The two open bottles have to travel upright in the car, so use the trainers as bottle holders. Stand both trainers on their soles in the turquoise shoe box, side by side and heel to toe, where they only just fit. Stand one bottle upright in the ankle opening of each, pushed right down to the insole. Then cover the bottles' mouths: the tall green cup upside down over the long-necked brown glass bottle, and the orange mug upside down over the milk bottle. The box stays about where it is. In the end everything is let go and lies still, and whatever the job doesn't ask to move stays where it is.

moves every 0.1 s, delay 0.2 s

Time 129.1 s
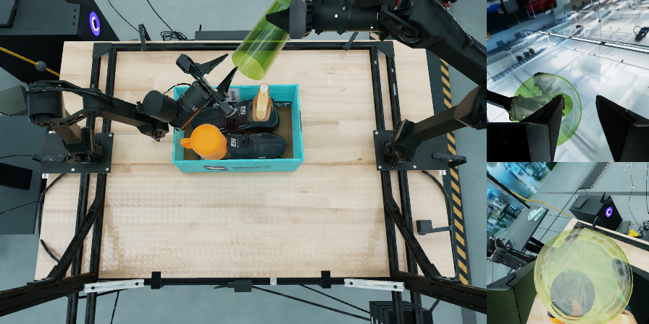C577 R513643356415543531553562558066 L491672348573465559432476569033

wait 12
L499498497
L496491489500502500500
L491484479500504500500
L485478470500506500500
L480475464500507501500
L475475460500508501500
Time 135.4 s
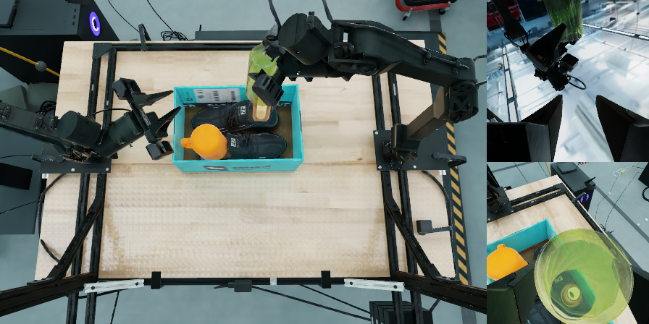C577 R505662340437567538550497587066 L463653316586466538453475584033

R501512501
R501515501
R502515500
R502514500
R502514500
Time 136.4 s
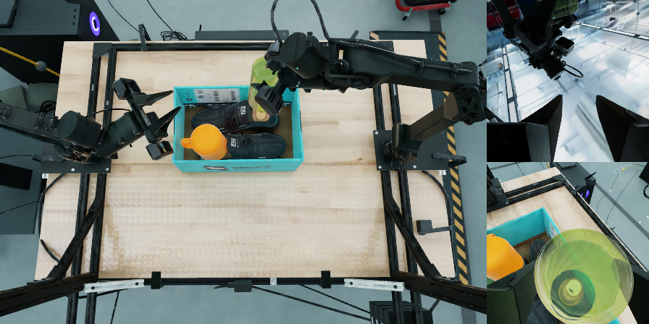C577 R507674340437567538550497587066 L463653316586466538453475584033

R502512500
R504511501
R507510501
R507513501
R506511501
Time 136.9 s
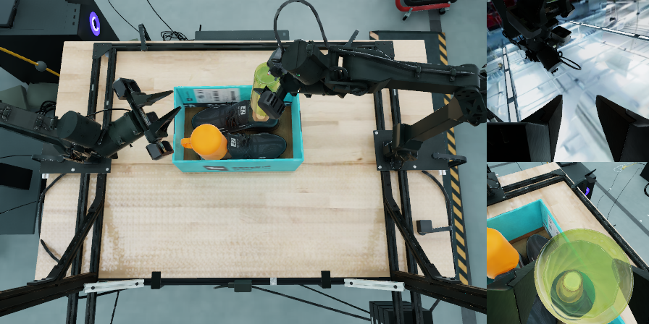C577 R509680341437567538550497587066 L463653316586466538453475584033

R503511501
R501510501
R500512500
R500510500
R500508500
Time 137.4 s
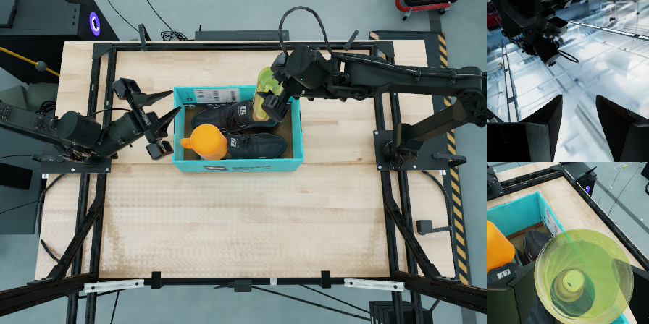C577 R511686341436567538549498587066 L463653316586466538453475584033

R500507500
R500507500
R500506500
R500505500
R499505500
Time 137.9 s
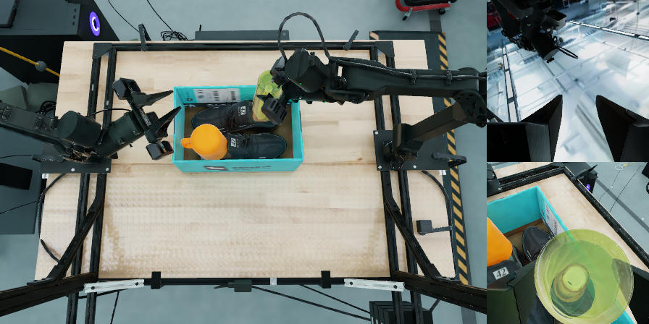C577 R511689341436567538549498587066 L463653316586466538453475584033

R499506501
R499505500
R500506500
R499505500
R499505500
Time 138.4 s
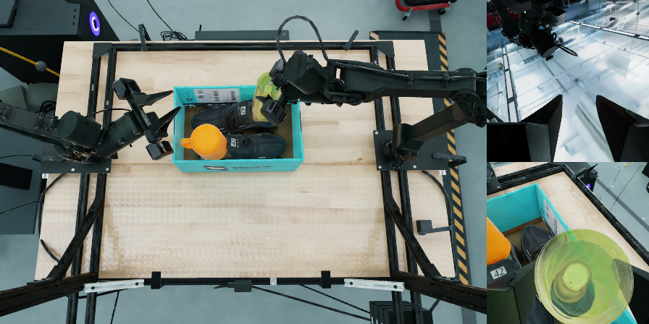C577 R510691341436567538549498587066 L463653316586466538453475584033

R499505501
R499505501
R499506500
R499506500
R500503500
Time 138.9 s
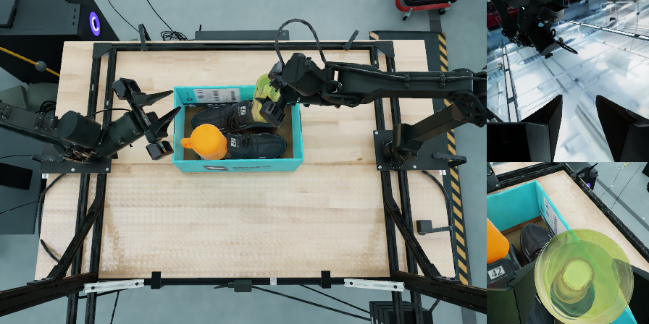C577 R510694341436567538549498587066 L463653316586466538453475584033

R500502500
R500503500
R501503500
R501503500
R501502500
R500502500
R500502500
hold
R501501500501500499514
R500502500501500499514
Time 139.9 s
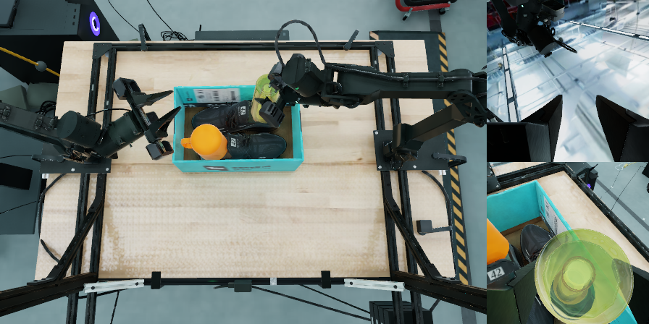C577 R510694341436566538549498587066 L463653316586466538453475584033

R500501501500500499513
R499498500
R500498499
hold
hold
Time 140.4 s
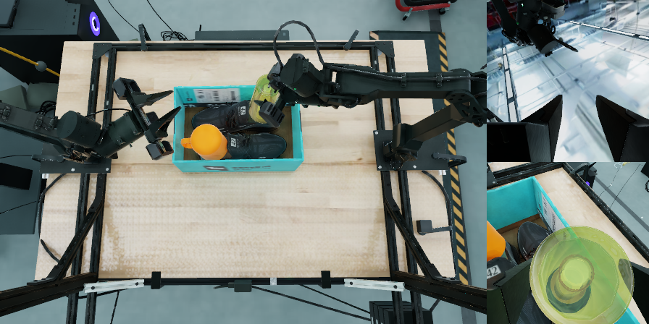C577 R510695341437568539550497587079 L463653316586466538453475584033

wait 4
R509490495
R519481488
R524475486
R523476487
R521475488
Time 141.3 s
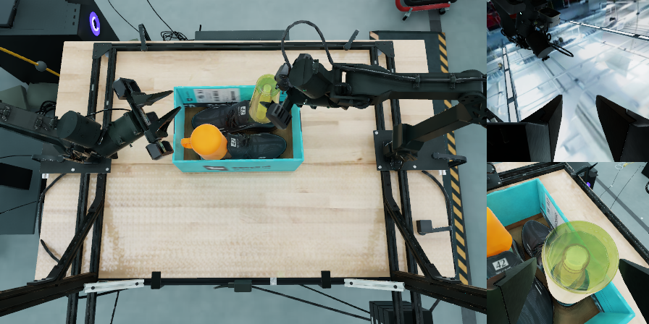C577 R516688337437567538549496587079 L463653316586466538453475584033

R520473488
R520472489
R520472489
R512483494
R504495498
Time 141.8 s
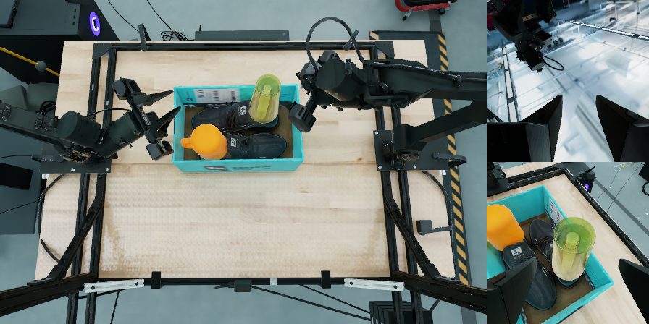C577 R525676332437567538549496587079 L463653316586466538453475584033

hold
hold
hold
hold
hold
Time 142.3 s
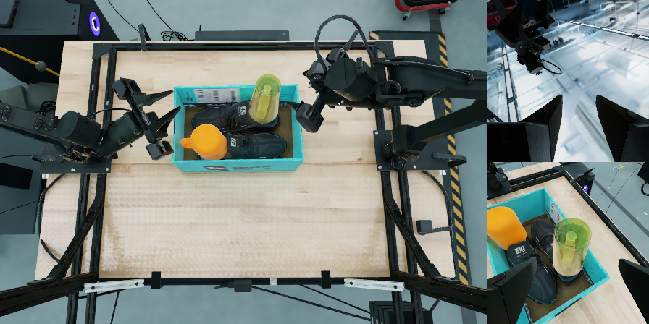C577 R527673331437567538549497587079 L463653316586466538453475584033

hold
hold
hold
hold
hold
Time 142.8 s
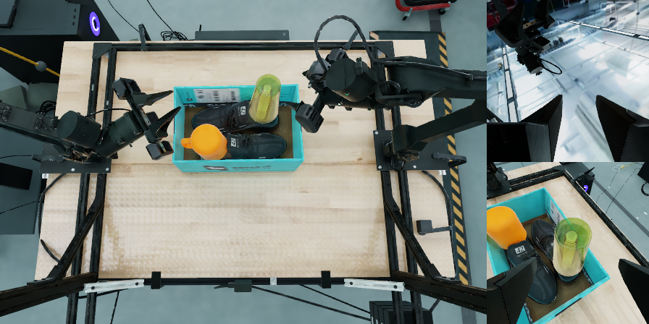C577 R527673331437567538549497587079 L463653316586466538453475584033

hold
hold
hold
hold
hold
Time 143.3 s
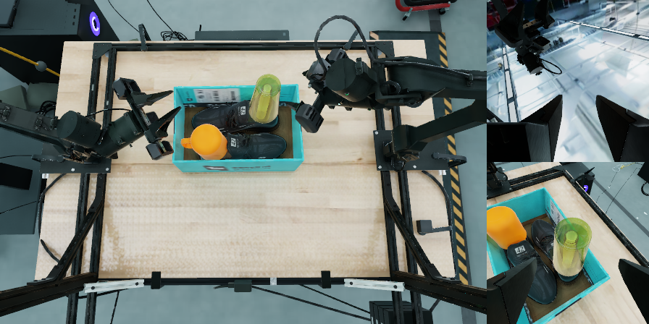C577 R527673331437567538549497587079 L463653316586466538453475584033

done
